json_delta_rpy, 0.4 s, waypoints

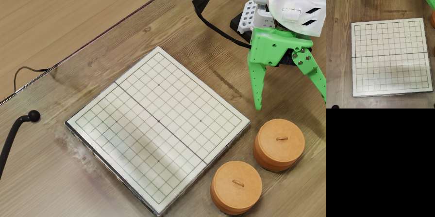R 128 110 98, 46 35 -81, 61 -79 0, 71. Camera 396 202 567, -30 -34 -89, -75 66 0

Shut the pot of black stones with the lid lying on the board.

{"done": true}
